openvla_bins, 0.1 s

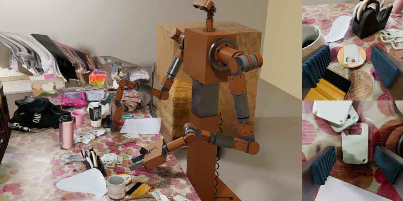R -244 163 2128, -25 93 26, -28 -33 90, 58. L -78 287 1562, -87 43 24, 9 -34 94, 57. Camera 904, 0 -94 -34

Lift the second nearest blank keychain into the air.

128 129 128 128 128 128 169 128 128 128 128 128 128 167
